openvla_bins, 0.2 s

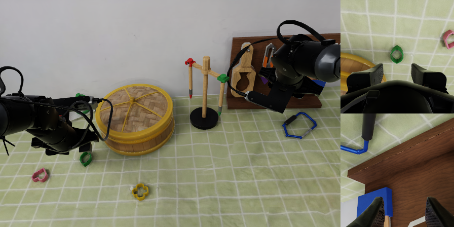R 314 -64 651, 39 18 90, -81 -40 43, 34. L -233 88 612, 3 41 91, -99 10 -1, 50. Camera 539, -7 -71 -70

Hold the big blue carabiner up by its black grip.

134 136 133 114 131 148 88 128 128 128 128 128 128 127
